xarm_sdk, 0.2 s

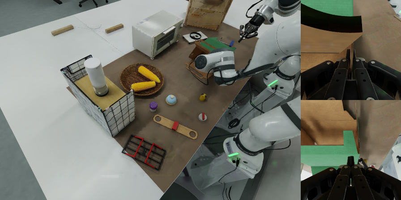R 380 -137 189, 8 65 -75, -99 12 0, 0. L 379 68 66, -12 -82 -55, -99 12 4, 4. Camera 241 956 716, 35 -45 -82, -73 -68 6
right.set_servo_cartesian([379.7, -136.6, 189.4, 180.0, 41.2, -97.1])
right.set_gripper_position(5)
left.set_servo_cartesian([379.5, 68.1, 66.4, 176.2, -56.4, -93.8])
left.set_gripper_position(39)

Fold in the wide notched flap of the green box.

right.set_servo_cartesian([380.6, -137.0, 185.6, 179.9, 41.2, -97.1])
right.set_gripper_position(0)
left.set_servo_cartesian([378.9, 70.4, 61.3, 174.7, -56.9, -93.0])
left.set_gripper_position(3)
